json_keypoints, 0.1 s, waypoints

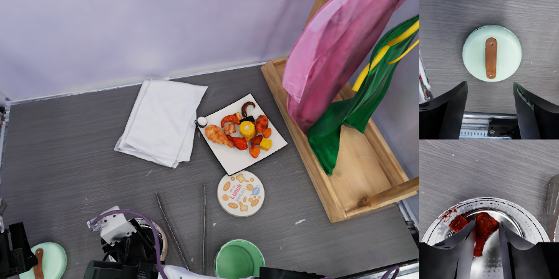R 262 173 39, 75 22 -63, 32 -95 5, 30. L 250 418 102, 29 1 -96, 5 -100 0, 57. Camera 147 2 769, 42 -10 -90, -22 -98 0
{"right": {"points": [172.3, 146.8, 114.0, 254.2, 196.6, 37.6, 270.1, 149.3, 40.2]}, "left": {"points": [215.0, 416.6, 217.0, 251.7, 379.4, 102.3, 247.8, 456.3, 101.9]}}

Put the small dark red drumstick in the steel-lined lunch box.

{"right": {"points": [176.8, 152.4, 117.7, 265.0, 191.2, 45.5, 271.3, 172.2, 45.7]}, "left": {"points": [216.3, 416.9, 217.0, 251.6, 379.0, 102.1, 247.7, 456.5, 101.5]}}
